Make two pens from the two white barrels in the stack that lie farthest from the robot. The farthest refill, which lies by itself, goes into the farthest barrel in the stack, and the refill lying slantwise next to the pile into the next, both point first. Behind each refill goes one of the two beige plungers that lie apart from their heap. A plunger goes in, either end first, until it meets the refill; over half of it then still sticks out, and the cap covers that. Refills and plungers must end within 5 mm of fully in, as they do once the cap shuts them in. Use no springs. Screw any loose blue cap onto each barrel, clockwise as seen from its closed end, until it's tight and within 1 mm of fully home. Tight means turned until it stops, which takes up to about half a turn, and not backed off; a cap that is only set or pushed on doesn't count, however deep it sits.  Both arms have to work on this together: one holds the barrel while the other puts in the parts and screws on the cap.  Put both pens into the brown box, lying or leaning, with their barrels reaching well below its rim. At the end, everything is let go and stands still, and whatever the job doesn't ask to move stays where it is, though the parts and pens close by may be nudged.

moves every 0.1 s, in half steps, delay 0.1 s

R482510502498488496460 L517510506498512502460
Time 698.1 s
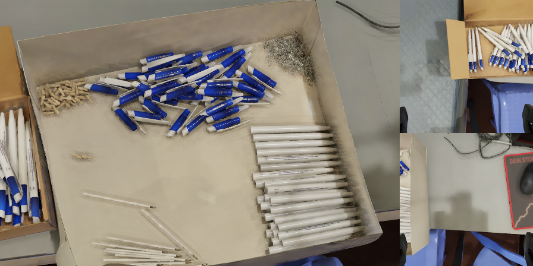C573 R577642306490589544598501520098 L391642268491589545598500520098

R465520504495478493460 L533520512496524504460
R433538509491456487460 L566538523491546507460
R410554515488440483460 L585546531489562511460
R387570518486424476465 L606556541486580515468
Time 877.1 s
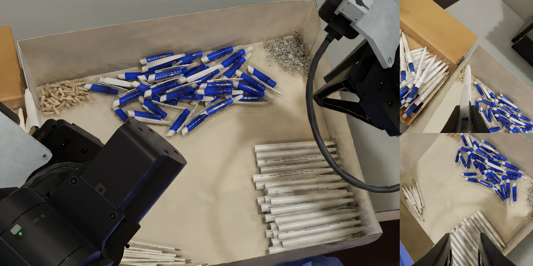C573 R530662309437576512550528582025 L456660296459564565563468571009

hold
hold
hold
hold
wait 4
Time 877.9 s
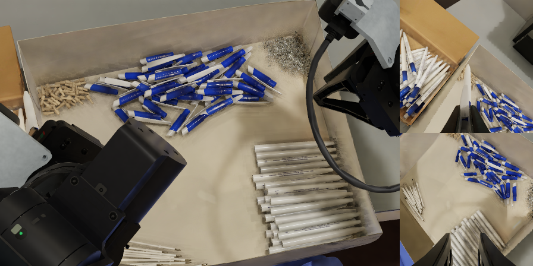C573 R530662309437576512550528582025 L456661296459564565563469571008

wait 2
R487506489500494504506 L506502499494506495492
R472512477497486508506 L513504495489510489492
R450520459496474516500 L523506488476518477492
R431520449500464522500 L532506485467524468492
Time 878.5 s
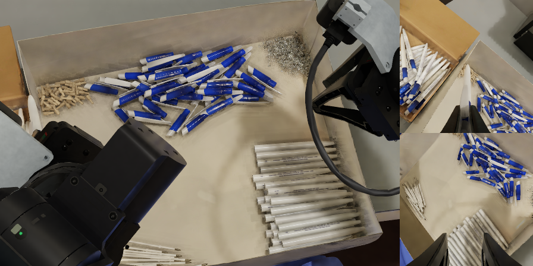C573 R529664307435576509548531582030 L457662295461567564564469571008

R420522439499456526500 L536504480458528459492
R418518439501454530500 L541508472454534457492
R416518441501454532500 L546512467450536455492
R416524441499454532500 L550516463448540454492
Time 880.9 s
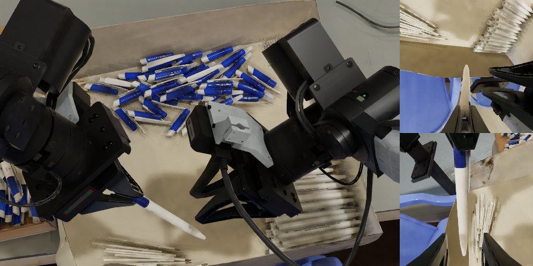C573 R497677281421548461480541589030 L482669282550585483575467558008

R500496502
R500496502
hold
hold
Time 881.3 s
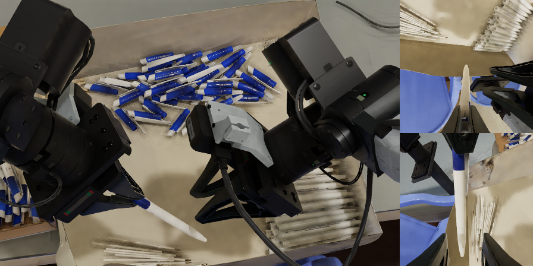C573 R497677281421548461480541589030 L482669282550585483575467558008

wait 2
R488506495
R481510490
R475514485
R483516490
R489520493
R490520497500506496500
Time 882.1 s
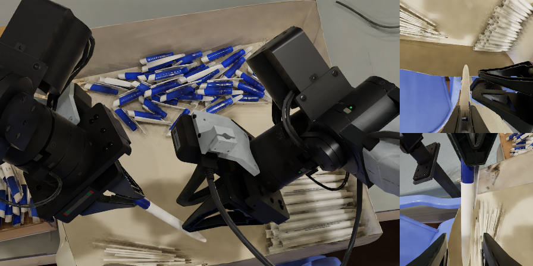C573 R493677279421546460478540589030 L482669282550585483575467558008

R488522495500506496500
R488522495500506496500
R492518499500506496500
R494518501502506496500
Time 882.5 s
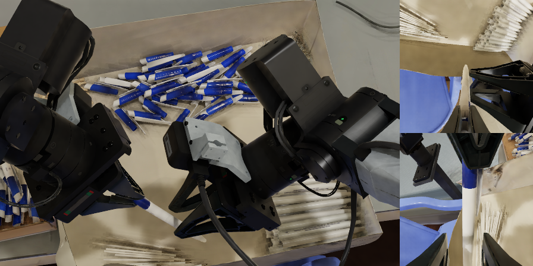C573 R491678278421546459477540589030 L482669282550585483575467558008

R494518501502506496500
R496518500503506494500
R498518500501506494500
R502516504501506494500
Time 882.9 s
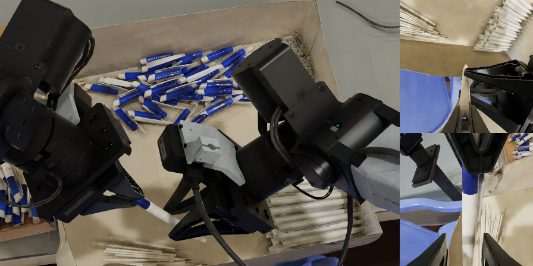C573 R490678277421546459478540589030 L482669282550585483575467558008

R504516504501504494500
R504516504503504494500
R504516504503504494500
R504514502500504496500
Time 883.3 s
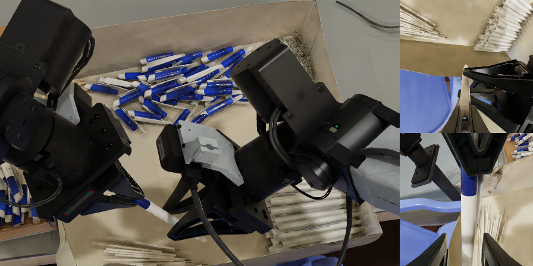C573 R490679277421546460478540589030 L482669282550585483575467558008

R504510502
R502504500
hold
hold
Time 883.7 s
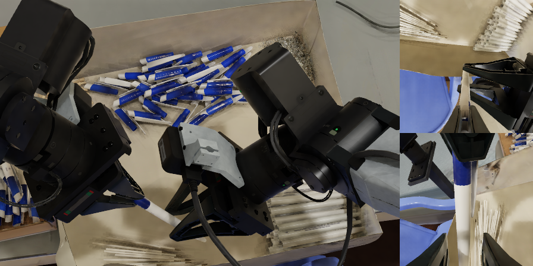C573 R490681277421548461480540589030 L482669282550585483575467558008

hold
hold
R500498498500500500471
R500498498500500500471
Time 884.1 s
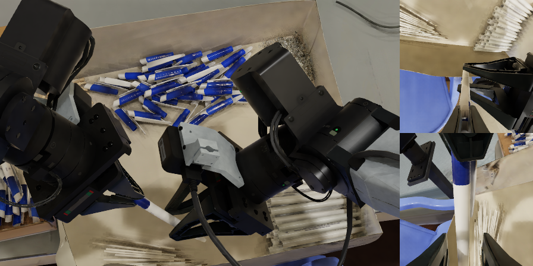C573 R490681278421548461480540589021 L482669282550585483575467558008

R498498498500500500488
R498498498502500500493
R498498498502500500493
R500498498502500500493
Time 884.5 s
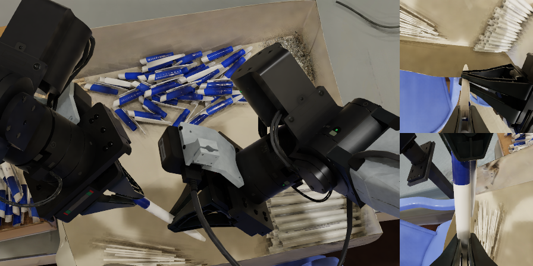C573 R490681278421548461481540589008 L482669282550585483575467558008

R500496498 L500498500510512497492
R500496498 L500498500519526494492
R500496498 L500498500527536491492
R500494498 L498496498531542489492
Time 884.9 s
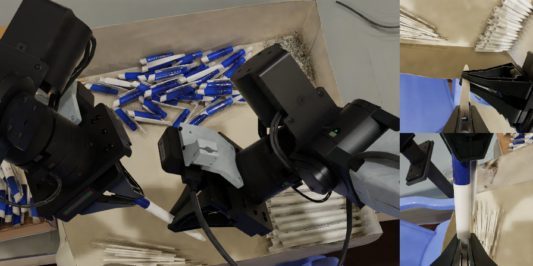C573 R490681278421549462482540590008 L482670282550585483577465553008

R500500500500500500493 L500500500500500500492
R500500500500500500493 L500500500500500500492
hold
hold
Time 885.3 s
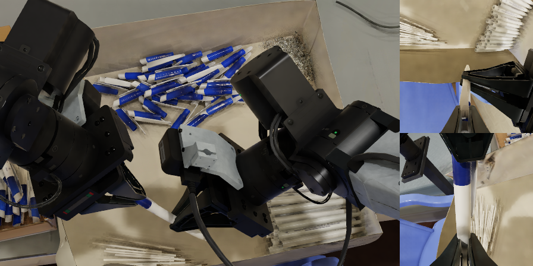C573 R491683278422551463483540590008 L482671282550585483579463549008

hold
L500496500508510497492
L500496500515520495492
L500496500521528494492
L498496500523532492492
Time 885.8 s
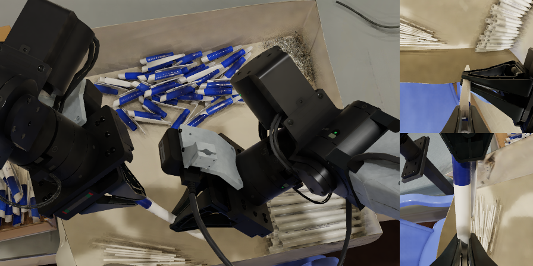C573 R491683278422551463483539590008 L482671283551585483580461546008

L498496500521528492492
L498498498517522494492
R498496498 L498496496513518495492
R498494498 L496494496510514497492
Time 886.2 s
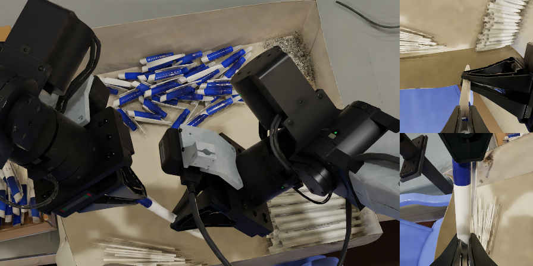C573 R491683278422552464484539591008 L482671283551584483582458539008

R498494498 L496492496510512497492
R498494498 L496492496510512497492
R498494498 L496492496508510497492
R498494498 L496492498506506499492
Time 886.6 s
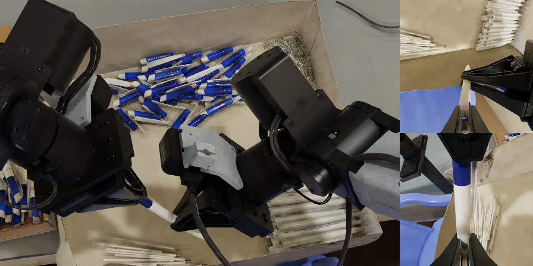C573 R491683278423552464485540591008 L483672283551584484583456534008

R498494500 L498494498
R498494500 L498494498
R498496500 L498496498
hold
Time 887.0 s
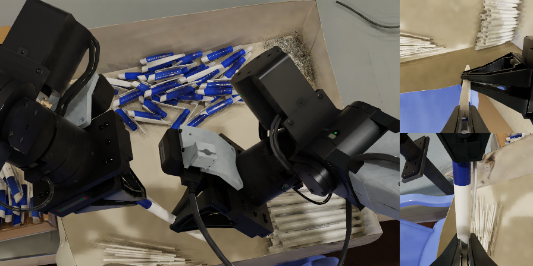C573 R491683278422551463483540590008 L482671283552584484584454531008

hold
hold
hold
R500500502500500500518
R500500502500500500518
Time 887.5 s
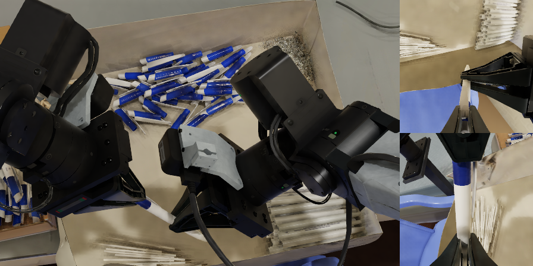C573 R491682278422550463483540590009 L482671282552584484584454531008

R500500502502500498515
R501506506504502496500
R501508508505504494500 L502498500
R503510506503504494500 L502496500
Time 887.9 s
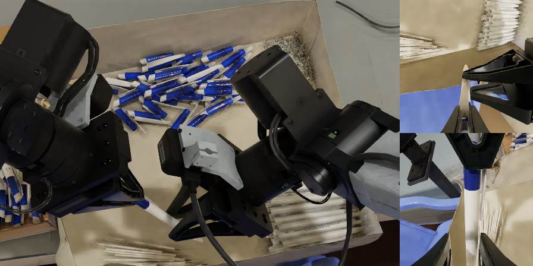C573 R490681277421548461481541589025 L482671283551585485584455530008

R517500514503504494500 L502498500
R530492519503504494500 L502498500
R555476534503510490500 L502498500
R577464548501518486500
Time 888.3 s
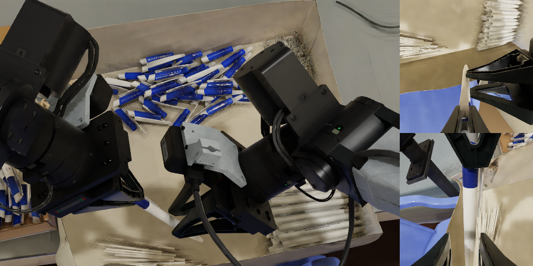C573 R493679280421549463483539590025 L482671283551585485584455531008

R598460563503534476500 L496486516506492497492
R610462568499548468500 L491476531515482495492
R613468570498556460500 L478456556529468495492
R613472572494560457500 L466440577543454496492
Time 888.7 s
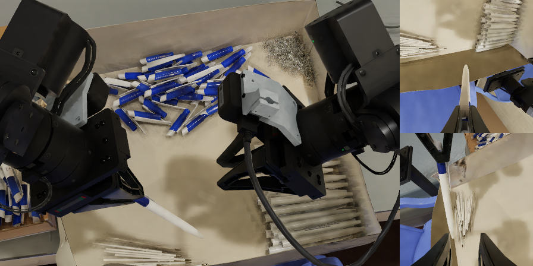C573 R508669292420558484506534594025 L481669284553585490581454535008

R605482569490560459500 L463438581554448506492
R600490563488558461500 L468444579559444514492
R587498551488550465500 L475458568560444524492
R576498542489544469500 L480466560561444533492
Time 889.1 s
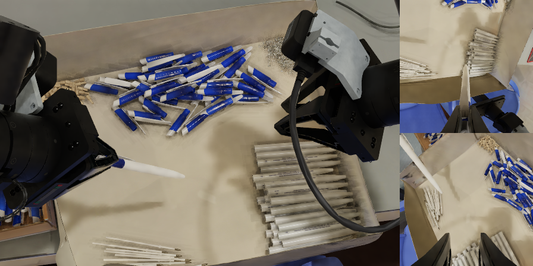C573 R522663304428569506536529589025 L475660292546585523574448542008

R561502531489536475500 L482468554563446537492
R550504523490530479500 L474464554564444539492
R535510514490520485500 L466458557566440539492
R523514506491514489500 L462452554568438539492
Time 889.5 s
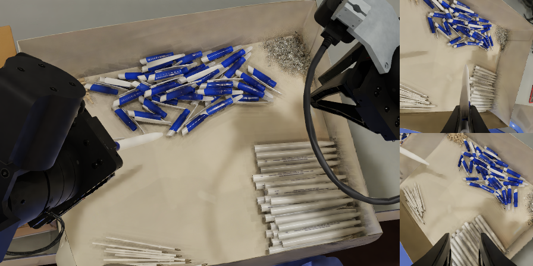C573 R529660308435575515549526583025 L475658293526584548575451544008

R516516504491510493500 L455450550568438541492
R512516501490508495500 L445452541566436543492
R510514503492508495500 L411464525555434548492
R510514503492506495500 L385480508545432553492
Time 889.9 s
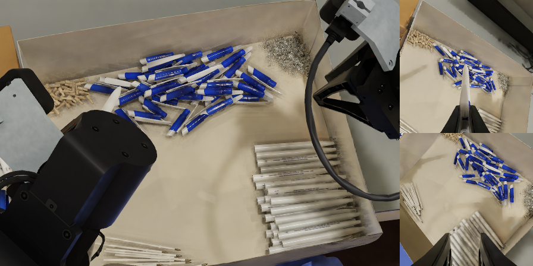C573 R530660309437576515551526582025 L471654296495570571574455549008

R508512503494506495500 L360498491530432557492
R506510503494504497500 L348508476518434560492
R504510502 L344522470508438559492
R502508502 L341536467502440561492
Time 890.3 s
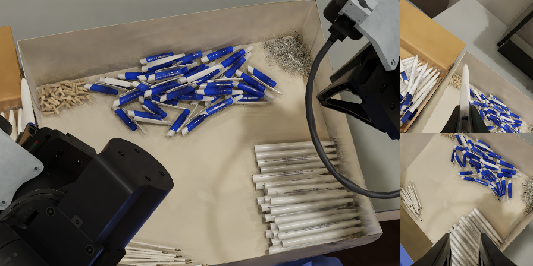C573 R531661309439578515554527580025 L454655294459556572567465565008

R500506502 L352562470488446553492
L368580474481452546492
L384592478474458535492
L392596477471462529492
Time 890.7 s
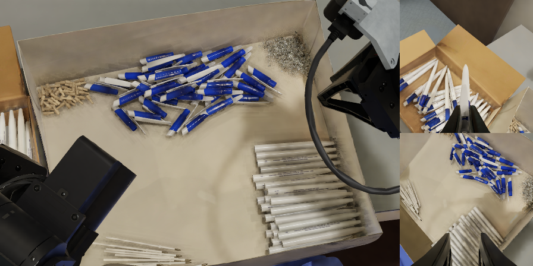C573 R531662309439578515555528579025 L433665290432550553551482584008

L412582481473470525492
L427568482476478522492
L457542487484488516492
L475522491489494513492
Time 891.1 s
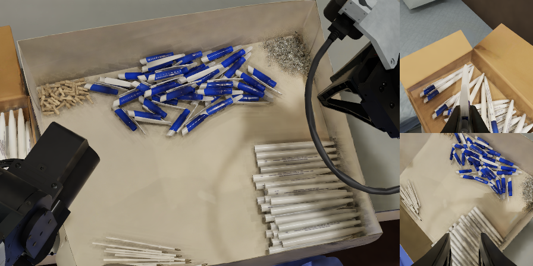C573 R531662309439578515555528579025 L419678287420550535538496593008

L488510497493498511492
L490510497493500511492
L490510497491500511492
L490510497491500511492
